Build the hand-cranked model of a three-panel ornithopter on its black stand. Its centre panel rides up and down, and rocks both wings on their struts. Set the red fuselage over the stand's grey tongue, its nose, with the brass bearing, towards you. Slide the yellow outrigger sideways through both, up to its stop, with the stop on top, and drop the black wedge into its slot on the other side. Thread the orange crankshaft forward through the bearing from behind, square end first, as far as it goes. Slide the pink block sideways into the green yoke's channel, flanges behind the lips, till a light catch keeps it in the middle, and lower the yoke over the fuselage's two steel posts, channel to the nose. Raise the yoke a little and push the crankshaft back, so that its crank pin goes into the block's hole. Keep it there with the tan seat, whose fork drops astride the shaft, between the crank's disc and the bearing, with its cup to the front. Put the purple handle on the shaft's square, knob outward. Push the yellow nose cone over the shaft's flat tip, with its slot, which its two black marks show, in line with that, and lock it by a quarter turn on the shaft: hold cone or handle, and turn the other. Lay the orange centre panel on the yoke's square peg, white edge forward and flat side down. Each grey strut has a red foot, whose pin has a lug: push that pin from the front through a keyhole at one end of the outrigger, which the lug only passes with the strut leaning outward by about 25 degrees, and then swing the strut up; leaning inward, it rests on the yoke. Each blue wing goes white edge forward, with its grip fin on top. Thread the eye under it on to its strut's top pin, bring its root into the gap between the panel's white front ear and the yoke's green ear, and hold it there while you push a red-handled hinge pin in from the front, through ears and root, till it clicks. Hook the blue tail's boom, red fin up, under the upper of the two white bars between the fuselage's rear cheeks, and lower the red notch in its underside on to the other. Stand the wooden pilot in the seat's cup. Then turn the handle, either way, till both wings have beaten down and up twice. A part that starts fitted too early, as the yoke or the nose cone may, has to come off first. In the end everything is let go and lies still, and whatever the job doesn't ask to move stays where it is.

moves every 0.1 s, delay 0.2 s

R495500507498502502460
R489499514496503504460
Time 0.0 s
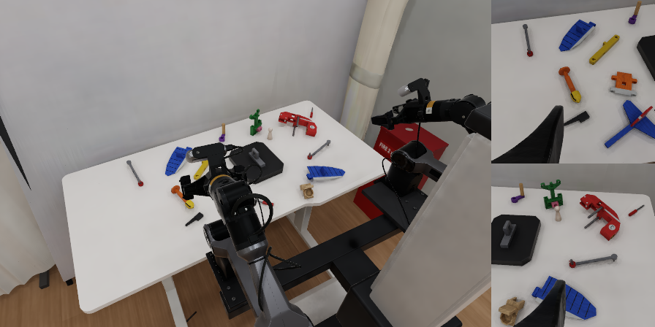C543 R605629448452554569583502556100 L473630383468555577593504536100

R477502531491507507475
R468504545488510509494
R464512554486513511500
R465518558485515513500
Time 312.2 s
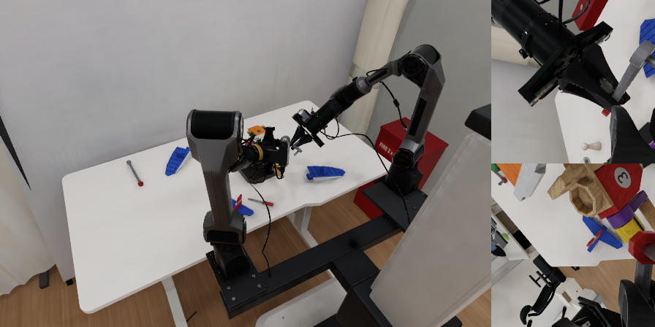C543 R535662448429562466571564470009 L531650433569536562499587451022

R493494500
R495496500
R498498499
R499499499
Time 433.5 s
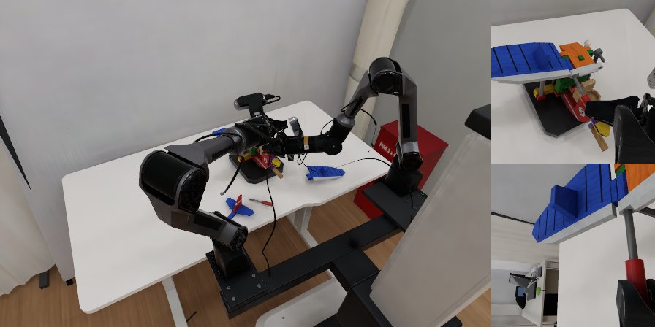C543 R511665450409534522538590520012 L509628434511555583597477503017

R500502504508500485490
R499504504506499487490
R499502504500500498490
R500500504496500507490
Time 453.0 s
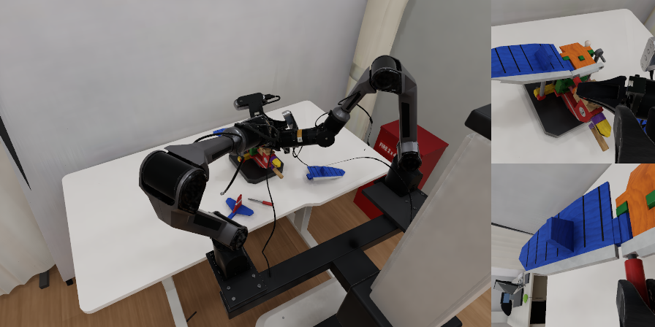C543 R508664458409534524539590519012 L509628434511555583597477503017

R503498500502500498490
R503498501504500493490
R502498501506500490490
R501499501506500488490
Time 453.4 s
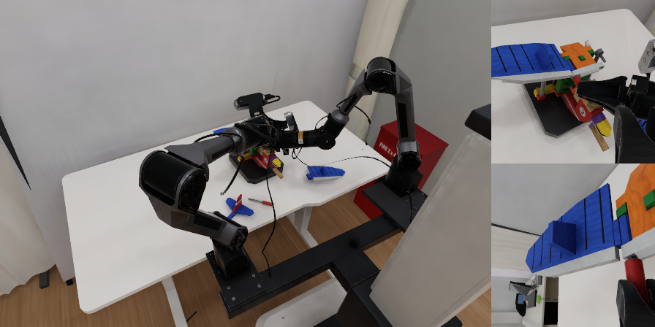C543 R508664458408532523537591519012 L509628434511555583597477503017

R500500501506500488490
R500501500506500488490
R500501499506499488490
R499503500506499487490
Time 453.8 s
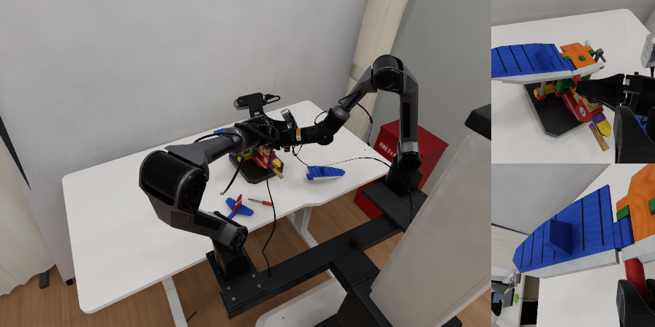C543 R508665459413541526547584525012 L509628434511555583597477503017

R498505501505498487490
R499503502502499494490
R499503504499499500490
R499501504496500505490
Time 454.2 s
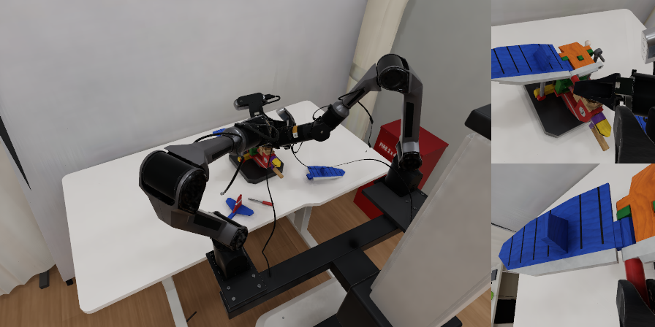C543 R507665459417549527556578530012 L509628434511555583597477503017

R500500504495500509490
R500499504495501511490
R501498504495501512490
R501498504497501508490
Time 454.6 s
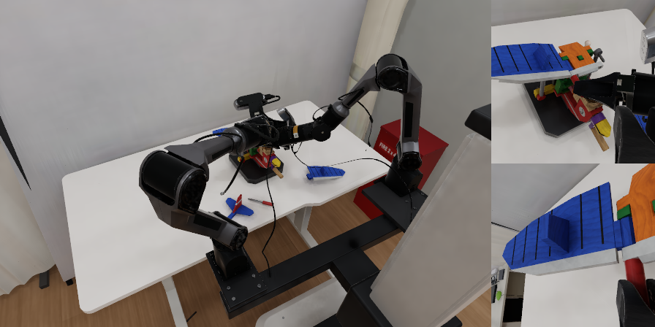C543 R507665459414544525550583526012 L509628434511555583597477503017

R501499505498501504490
R501499505
R501499504
R501499504
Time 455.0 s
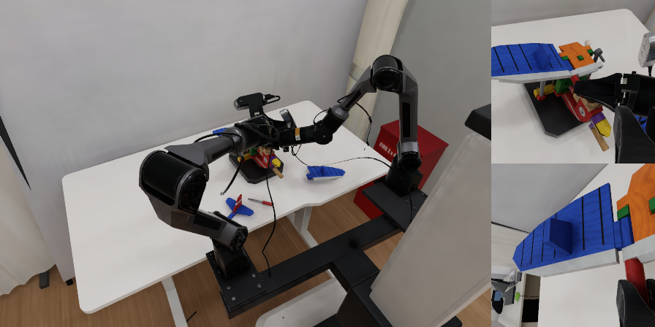C543 R507665459411540523545587523012 L509628434511555583597477503017

R501499504
R501499505
R501499504
R501499504
R501499504
R501499505
R501499504
R501499504
R501499505
R501499505
R500500502
R500500500500500500490
R500500500500500500514
R500500501500500500509
R500500500500500500506
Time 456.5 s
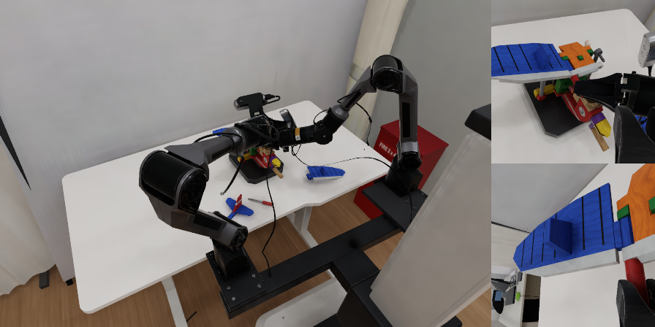C543 R507665459411539524544587523014 L509628434511555583597477503017

R501506493499498498500
R501506492499498497500
R501506492499498498500
R501506493
R501505494
R502505496
R502505496
R502505496
R501504497
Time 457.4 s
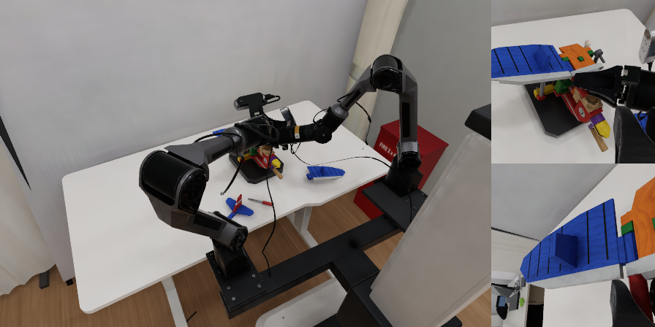C543 R507663461411537526543588522021 L509628434511555583597477503017

R501504497
R501503498
R501502499
hold
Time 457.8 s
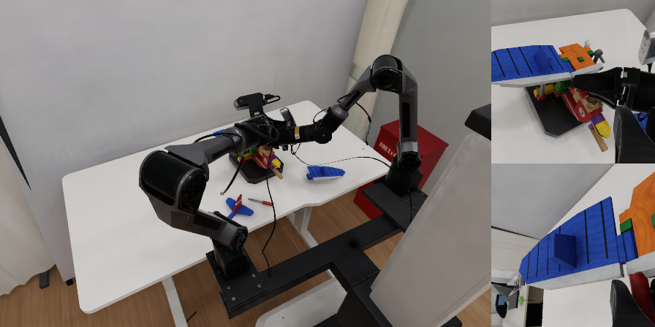C543 R507664460411538525544587522021 L509628434511555583597477503017

hold
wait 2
R505498499 L490495502501497499500
R509497498 L481491505502494498500
R515493496498502499500 L463480506506487497500
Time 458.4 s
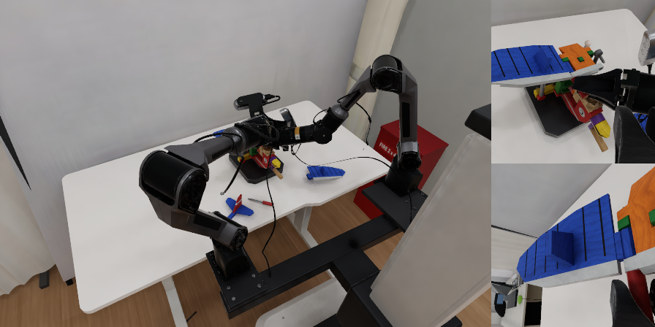C543 R507665460411539524544587522021 L508628434510555583597477504017

R519488495495503499500 L450471507508483496500
R517487496487508497500 L454472505508484496500
R513487498481512497500 L462477503507487497500
R510488496476515496500 L481487501504493498500
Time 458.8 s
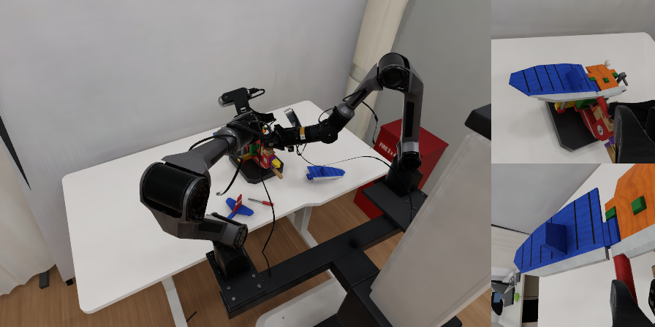C543 R513663458413543524547586516021 L493621436497549587594472519017

R508488494473516496500 L492493501502497499500
R507485489472515497500 L499495501
R506483485471514498500 L500496501
R506482479470513498500 L501496500
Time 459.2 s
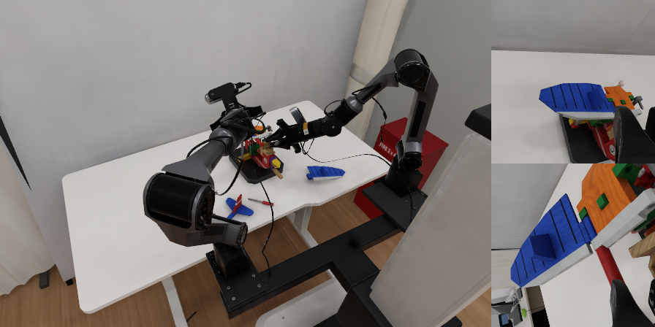C543 R517662455421556524554583484021 L488619436492547588593471524017

R506481475470512498500 L501497500
R507479470469511498500 L500497500
R508478467469510498500
R504480466476505496500
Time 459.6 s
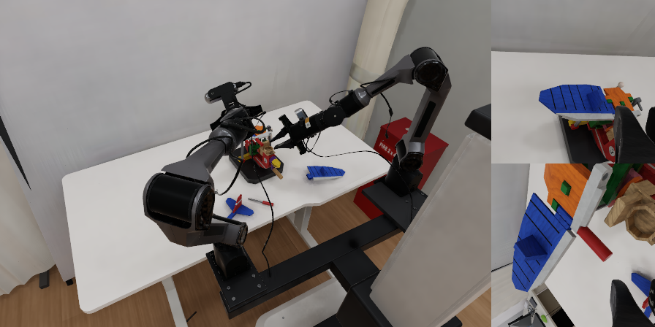C543 R521659447427567515553569451021 L488618436492547588592471524017

R501482467481501494500
R493491475494491492500
R486498481505483492500
R482505485511477492500
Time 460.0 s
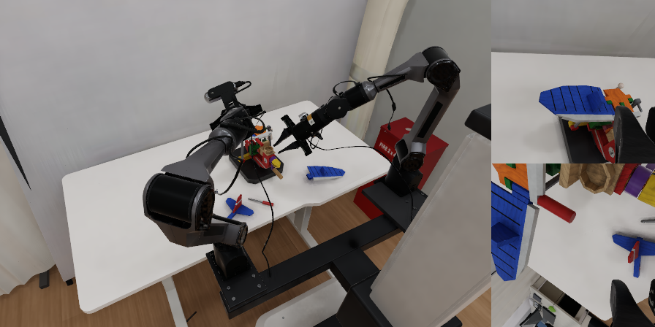C543 R522655436433574500557552436021 L488618436492546588592470524017

R481510486513475491500
R482513487514473491500
R482513488514472492500
R484514489514471492500
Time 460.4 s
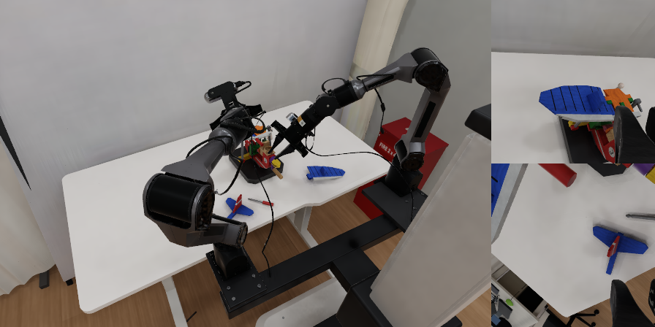C543 R517659431442581493576551460021 L488618436492546588592470524017

R485515490514471492500
R486516491514471492500
R487516492513472492500
R488517493513471492500
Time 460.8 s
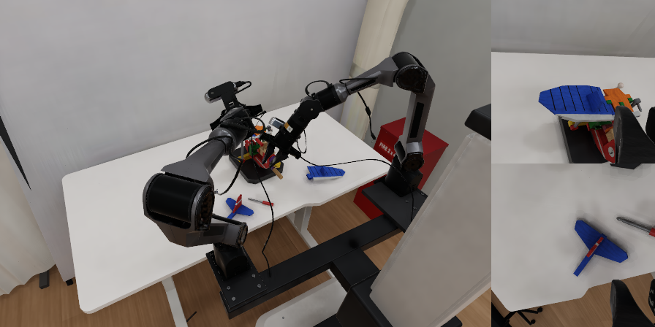C543 R513666428454588488589545494021 L488618436492546588592470524017

R489517493512471492500
R491518494512471492500
R492518495511471491500
R493519496511470491500
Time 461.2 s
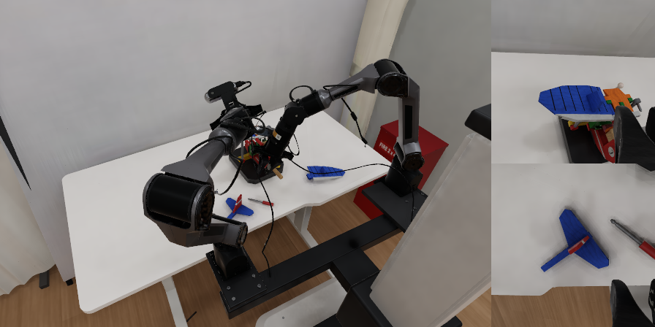C543 R510674426468594487590534528021 L488618436492546588592470524017

R493519496510470491500
R495519497510470491500
R496519498509470491500
R497519499509470491500
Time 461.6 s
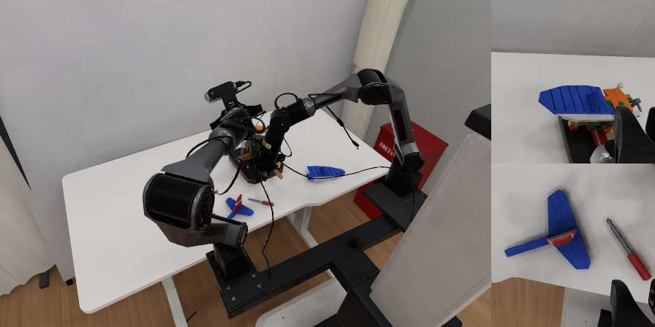C543 R509682425483598489578520559021 L488618436492546588592470524017

R497520500508470491500
R498519500507471490500
R499519501507472490500
R500513501505478492500
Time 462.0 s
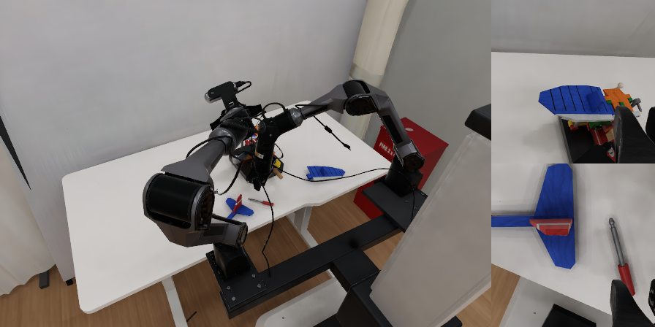C543 R508690425497600494556507583021 L488618436492546588592470524017

R500508501504483494500
R498502500502490497500
R497498500501495499500
R497496500
